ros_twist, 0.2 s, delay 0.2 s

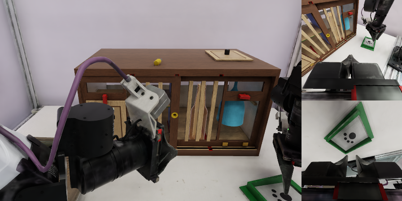R 195 -300 73, 0 -5 -100, -32 -95 5, 28. L 200 -29 165, 66 -75 -9, -75 -66 -1, 0. Camera -145 6 425, 92 2 -40, 2 -100 0

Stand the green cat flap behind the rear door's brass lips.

right_twist: {linear: {x: 0.010, y: 0.014, z: 0.002}, angular: {x: -0.07, y: -0.05, z: 0.70}}
right_gripper: {position: 0.028}
left_twist: {linear: {x: 0.000, y: 0.000, z: 0.000}, angular: {x: 0.00, y: 0.00, z: 0.00}}
left_gripper: {position: 0.000}
